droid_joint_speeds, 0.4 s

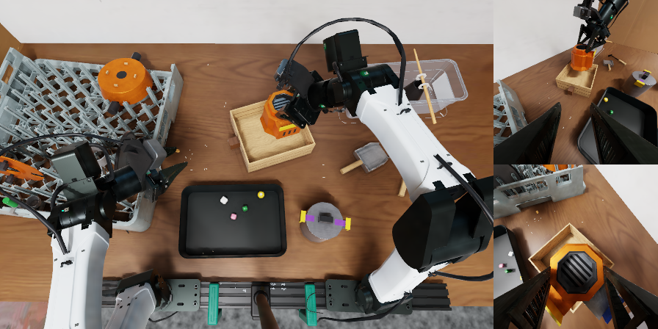R joints 16 109 94 -46 -29 -41, 431 -54 180, 29 57 -77, 90 -44 0, 68. L joints 17 61 40 -28 61 45, 280 187 209, 57 -73 -37, -79 -62 1, 39. Camera 64 35 789, 33 1 -94, 1 -100 0

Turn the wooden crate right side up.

[-0.01, 0.01, -0.17, 0.17, 0.00, -0.01, 0.70, 0.00, 0.00, 0.00, 0.00, 0.00, 0.00, 0.56]
